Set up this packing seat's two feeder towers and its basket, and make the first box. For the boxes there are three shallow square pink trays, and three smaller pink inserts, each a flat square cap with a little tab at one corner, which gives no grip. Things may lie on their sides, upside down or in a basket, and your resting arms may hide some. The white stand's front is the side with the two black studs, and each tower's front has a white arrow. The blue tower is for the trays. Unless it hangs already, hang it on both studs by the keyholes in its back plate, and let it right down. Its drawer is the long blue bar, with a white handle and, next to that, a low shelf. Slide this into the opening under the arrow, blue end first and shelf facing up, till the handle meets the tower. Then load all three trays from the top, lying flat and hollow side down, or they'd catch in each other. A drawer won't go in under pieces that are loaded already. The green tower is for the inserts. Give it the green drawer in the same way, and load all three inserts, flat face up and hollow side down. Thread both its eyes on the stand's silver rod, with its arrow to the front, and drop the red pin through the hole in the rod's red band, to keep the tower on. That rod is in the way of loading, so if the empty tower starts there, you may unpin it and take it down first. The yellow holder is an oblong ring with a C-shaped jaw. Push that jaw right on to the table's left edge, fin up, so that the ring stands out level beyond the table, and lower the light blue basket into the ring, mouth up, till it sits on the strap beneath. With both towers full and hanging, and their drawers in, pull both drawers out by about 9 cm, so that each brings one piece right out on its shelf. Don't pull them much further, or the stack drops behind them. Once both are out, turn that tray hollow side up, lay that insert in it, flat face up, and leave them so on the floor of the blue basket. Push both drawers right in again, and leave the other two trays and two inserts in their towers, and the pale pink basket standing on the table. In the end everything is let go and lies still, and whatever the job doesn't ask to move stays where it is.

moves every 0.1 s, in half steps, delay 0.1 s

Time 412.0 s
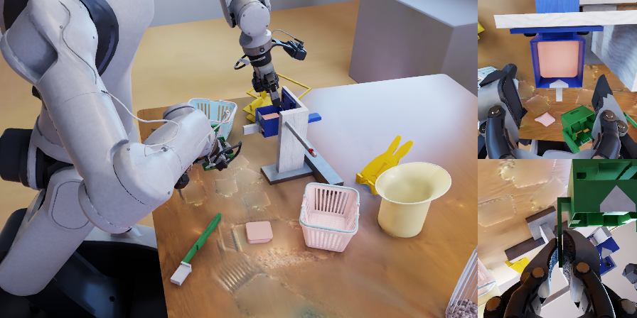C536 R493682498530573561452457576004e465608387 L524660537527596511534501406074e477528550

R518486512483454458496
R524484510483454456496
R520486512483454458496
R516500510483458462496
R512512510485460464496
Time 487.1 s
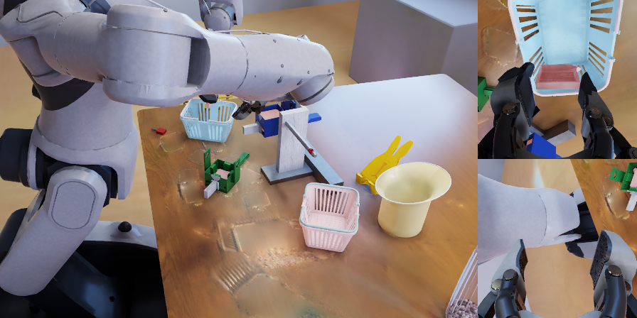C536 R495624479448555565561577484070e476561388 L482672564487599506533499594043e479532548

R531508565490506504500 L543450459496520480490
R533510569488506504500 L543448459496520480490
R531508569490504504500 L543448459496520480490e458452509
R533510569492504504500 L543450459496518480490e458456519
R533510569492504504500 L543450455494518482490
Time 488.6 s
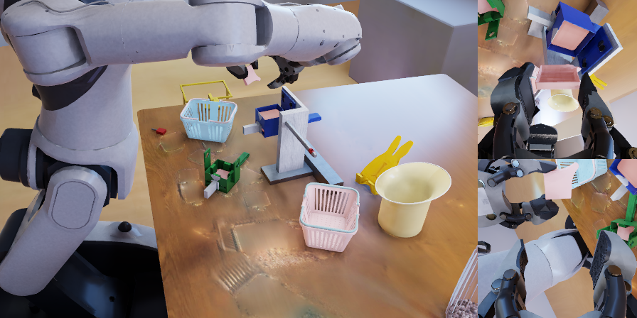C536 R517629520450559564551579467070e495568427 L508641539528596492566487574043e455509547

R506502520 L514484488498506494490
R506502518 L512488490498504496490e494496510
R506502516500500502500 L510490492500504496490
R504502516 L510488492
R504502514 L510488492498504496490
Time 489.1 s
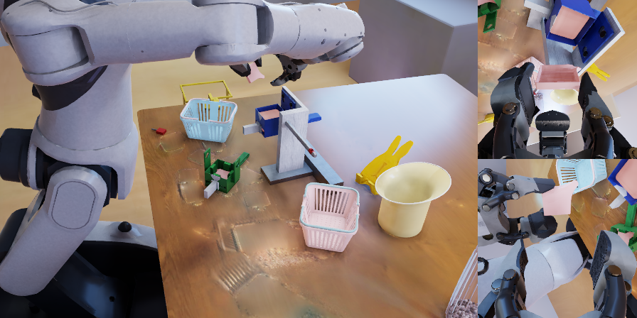C536 R519629524450558564550580467070e496570432 L510638536531594490568485572043e453509548

R504502514 L510490492
R502502510 L508494494
R498502506 L506496498
R498500502 L502498498
hold
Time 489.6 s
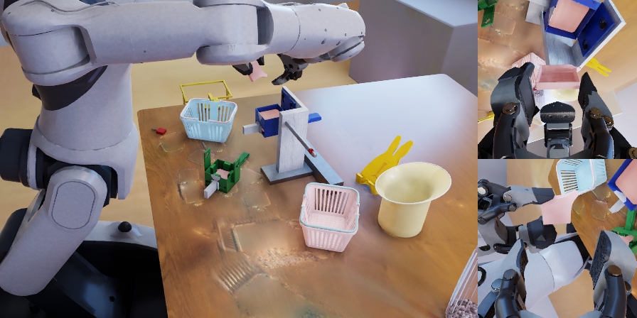C536 R519630526449558564550580467070e496573436 L511637535532594489569484571043e452508548

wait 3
R488512514502498506500
R479522528506494510500
R471530535504492510500
R473526533502494506500
R480518524
R486514518
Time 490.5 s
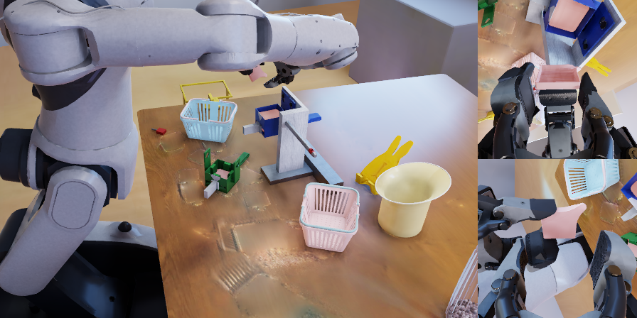C536 R514635533444553563546584471070e496577441 L512637535532594489569484571043e452508548

R488512514
R486512512
R488512510
R490510508
R492510508500500500492
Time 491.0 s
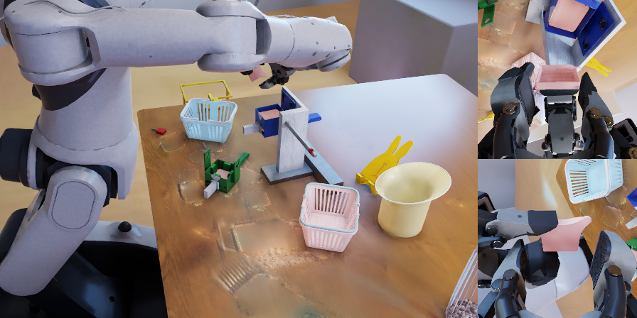C536 R512637536444553563547584471070e496578442 L512637535532594489569484571043e452508548

R490510508500500500492
R490510508500498500494
R492508504
R496504502
hold
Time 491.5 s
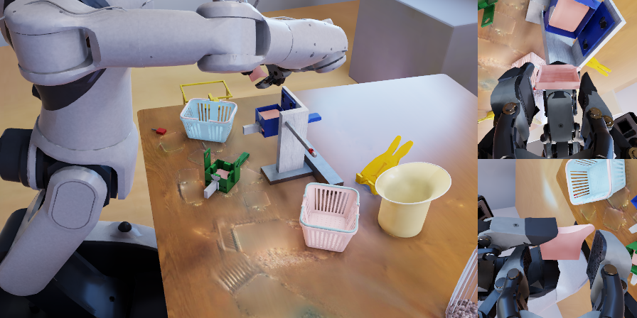C536 R510638537443553563547584472062e495579443 L512637535532594489569484571043e452508548

R500502500500500500464
R500502500500500500464
R500502500500500500475
R500500500500500500485
R500500500500500500485
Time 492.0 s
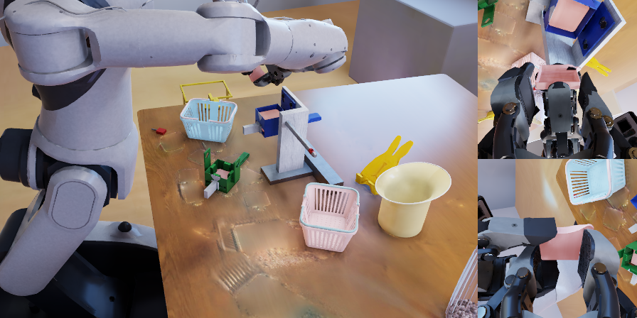C536 R510638537443553563547584472041e495579443 L511637535532594489569485571043e452508548

R500500500500500500485
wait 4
L500500500500500498515
L500500500500500498515
L500500500500500500513
hold
hold
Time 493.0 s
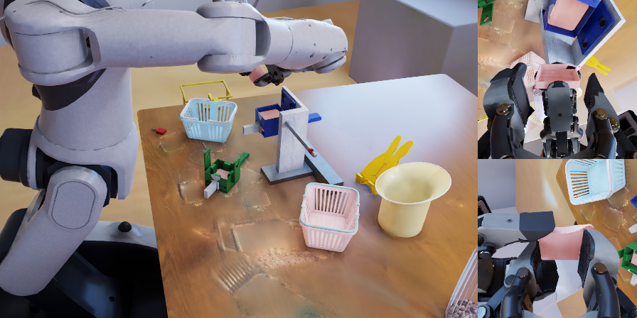C536 R510638537443553563547584472041e495579443 L512637535533594489569484571057e450507549

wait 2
L488470504
L478438508
L465442535498490504485
L455462561496482512485
R492518490500486490490 L448508585494472518489
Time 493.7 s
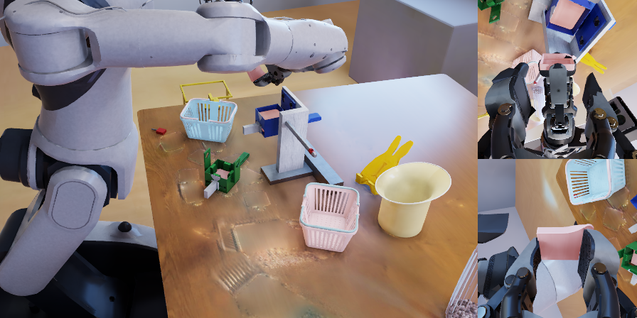C536 R510638537443553563547584472041e495579444 L504628542528595490566489575045e443504553

R486534480502472478490 L450538595494468520500
R481548474499462472490 L444566593496468522500
R479554470499456468490 L448578587498470522500
R477556470499454466490 L450588581502472520500
R475556470499454466490 L454590577502474518500
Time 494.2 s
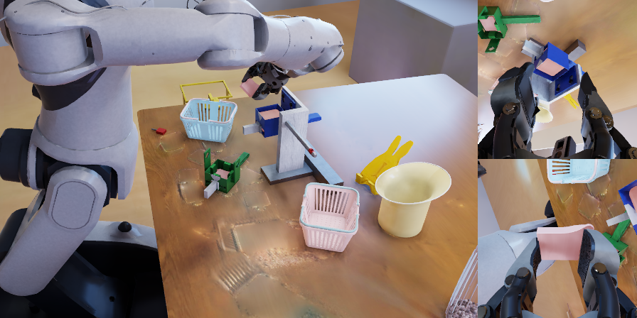C536 R505650530441568543573568493041e495578448 L493642564515599493544499590043e451508562

R475552470501452468490 L455594571502478516500
R475552468501452468490 L459598569504478516500
R475554468499454466490 L459604565506480516500
R473552469499454466490e504504484 L461606561506482514500
R473550469499452468490e504516476 L465590549504484512500
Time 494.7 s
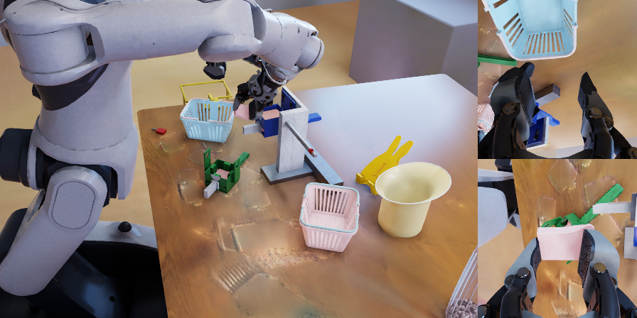C536 R500665521452586518586542528041e495576449 L485666580504600499528500596043e470523570

R469548475503454472490 L471574541504488510500
R469552473503454470490 L484542522502494504500e528540505
R469552471503454470490 L492516508e512516496
R469552469501454470490
R469552469501454470490
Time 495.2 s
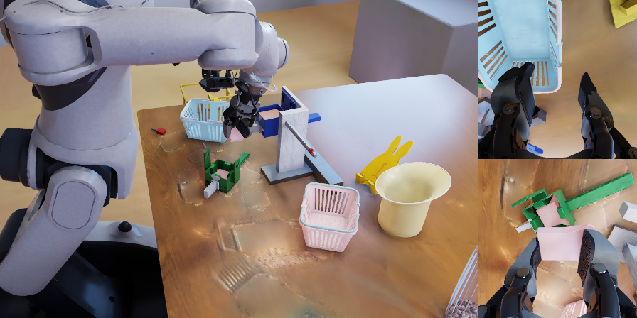C536 R495678514475597504576517563041e495579445 L481676585500600501522499597043e478534574

R469554469501452470490
R469554469499452470490
R471546473500462476490
R474538477502468480490
R486522486500482490490
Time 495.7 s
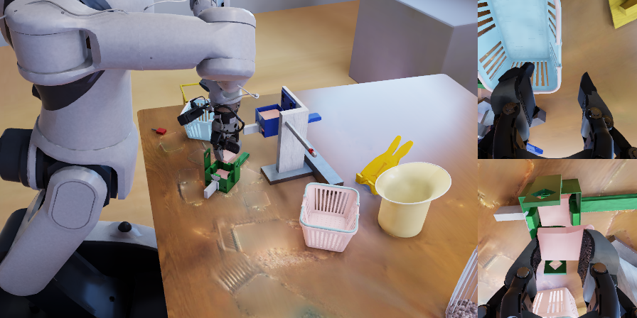C536 R491690508501600501549499587041e495582443 L481676585500600501522499597043e479534574

R488508492
hold
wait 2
L498524500500500500495
L498544502500500500495
L494542500
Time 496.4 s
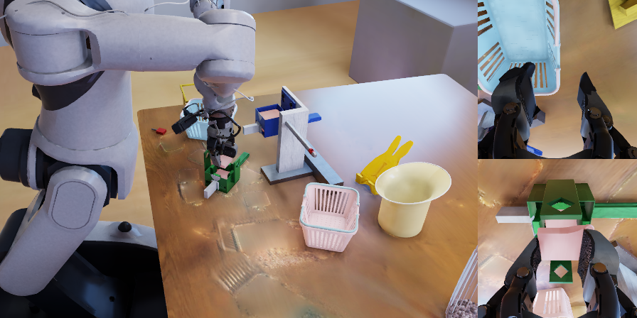C536 R489691507501600500547500588041e495583443 L481680586501600501523499597040e480537574

R500508500500500498490 L496534498500500502493
R500514500 L498532498500500502493
R500518500498500496490e498498520 L500530498500500500495
R500516502e498494522 L500524498
R502510502 L498518498
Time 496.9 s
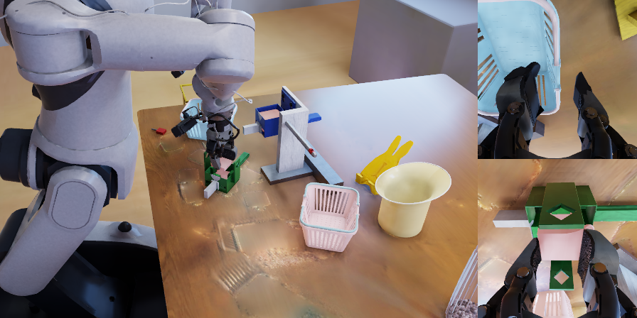C536 R489694507503600499547499588041e495583445 L481687586500600501523499597033e484545576

R502508500 L500514500
R502508500 L500514500
R500510500 L500514498
R500508500 L500514498
R500508500 L500512498
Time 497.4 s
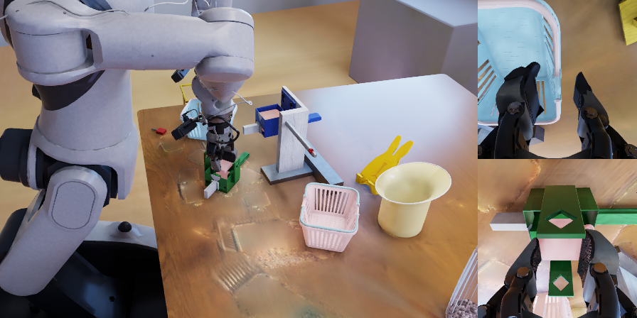C536 R489696507503600499547499588041e495584446 L481691586500600501523499597033e485548576

R500504502 L500506500
Re498496508
R500502502500500498514 L500500500500500500467
R504500500500500498513 L500500498500500500467
R502500500500500500510 L500500498500500500479
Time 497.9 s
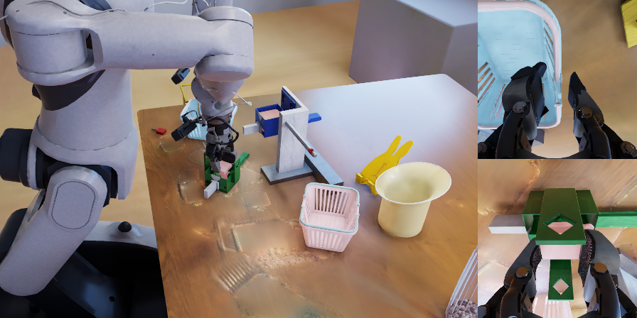C536 R489696507504600499547499588051e495583447 L481691586500600501523499597003e485549576

hold
hold
hold
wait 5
R500476498 L500474500
R500452500 L500448500
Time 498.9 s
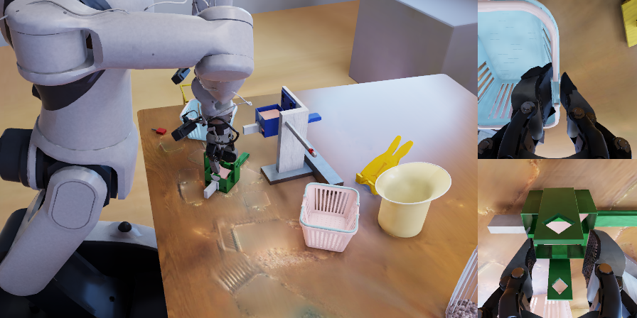C536 R489695507503600499548500588052e495582447 L480690585500600501522499597003e484546576

R502436502 L500426514500496500498
R500434504 L499416526500494498500
R490452508502500506500 L495440550502490498500
R478470514506498512500 L489470568502488498500
R472480517508500514500 L484486576502486498499
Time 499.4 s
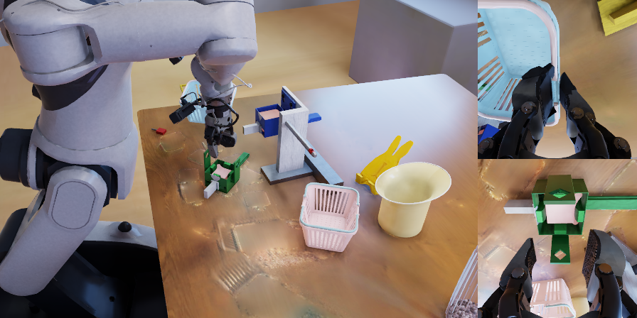C536 R486682509498600501547500588052e495575444 L478675594500600501515499599002e477534579

R472488517508500514500 L488492578502486498499
R472496517508500514500 L488496578502486498499e494508524
R470502517506500514500 L486498580502486498499e497512526
R480502510504500510500e498496508 L487500554502492500499
R492502506e498486510 L489500552502492500499
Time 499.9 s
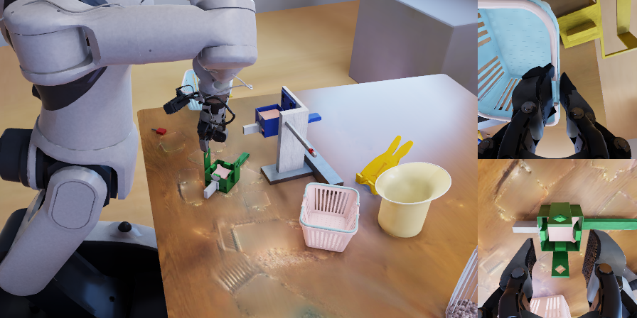C536 R480681512487599507547500588052e496576442 L475674610501600501505498600002e475535585

L487500562500490500499
L482500580502488500499
L487500554502492500499
L487500552502492500499
Re498486510 L485500562500490500499
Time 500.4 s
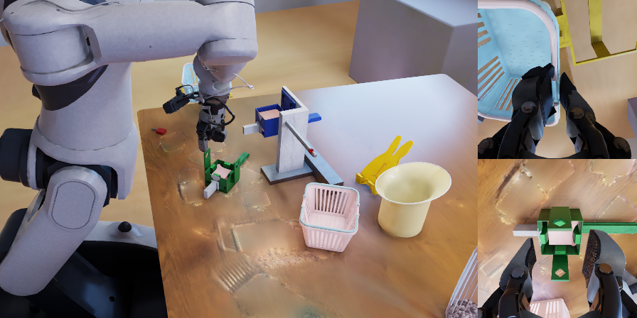C536 R480681512487599507547500588052e495574444 L473675622502600501497499600002e473538592

Re498482512 L480500580502486500499
L487498552502492500499
L487498552502492500499
L485500562500490500499
L480500582502486500499
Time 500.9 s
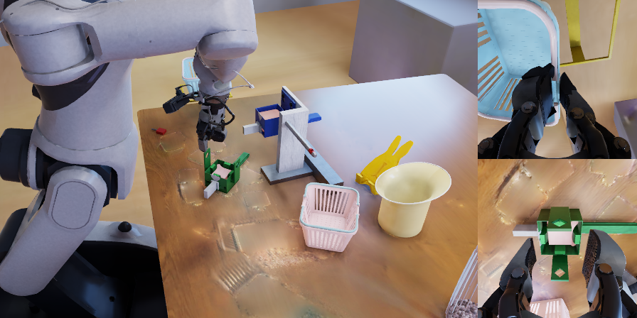C536 R480681512487599507547500588052e495572445 L470675637502600501488499599002e470541598

L487500554502492500499e496520516
Re498486508 L489510550502492500499e498528518
Re498484510 L489520552500490500499
L485522556500490500499
L489520544500492500499
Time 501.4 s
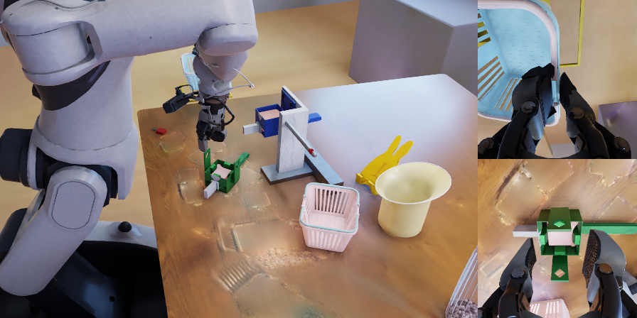C536 R480681512487599507547500588052e495570446 L467678650503600501479499598002e468548605

L495510526
L496514514
L498520510500498500499
L496520512
L496516510
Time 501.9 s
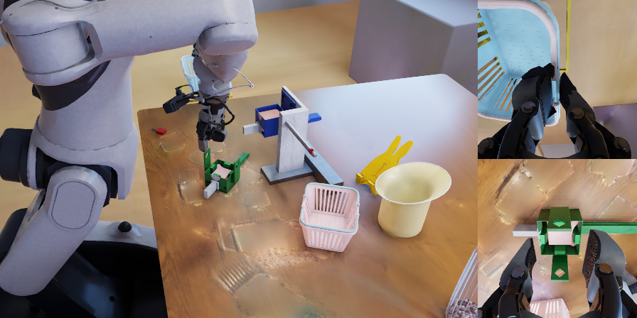C536 R480681512487599507547500588052e495570447 L466682655503600501476499597002e466553608

Re498488508 L496514510
Re498488508 L496512508502498500499
L498512508
L498512508
L498510508
